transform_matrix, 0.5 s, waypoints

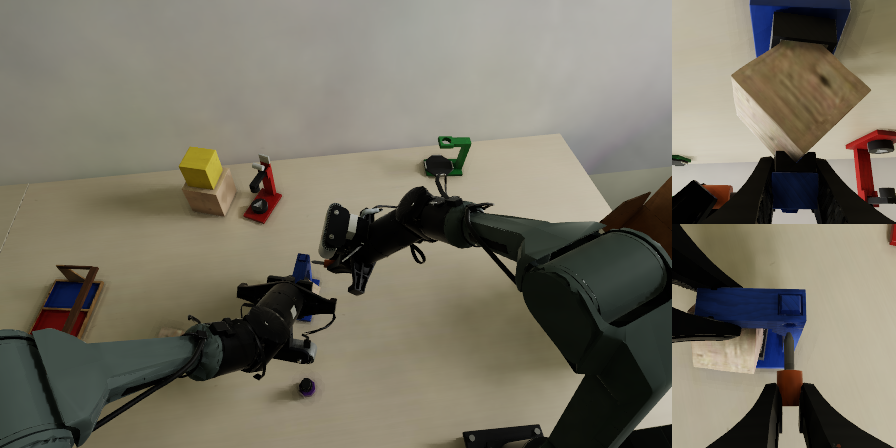R 344 -65 105, 15 55 -82, 97 -25 1, 14. L 315 7 95, 68 -19 -71, 27 96 0, 21. Camera 4 -34 723, 57 -5 -82, -9 -100 0
right matrix: 0.199 0.969 0.148 0.344 0.796 -0.248 0.553 -0.065 0.572 0.008 -0.820 0.105; gripper: 0.014
left matrix: -0.680 0.269 0.682 0.315 0.188 0.963 -0.192 0.007 -0.709 -0.002 -0.706 0.095; gripper: 0.021

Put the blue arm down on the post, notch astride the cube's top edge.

right matrix: 0.191 0.972 0.136 0.351 0.800 -0.235 0.552 -0.046 0.569 0.003 -0.822 0.103; gripper: 0.000
left matrix: -0.688 0.266 0.675 0.313 0.189 0.964 -0.188 0.003 -0.700 -0.002 -0.714 0.092; gripper: 0.008
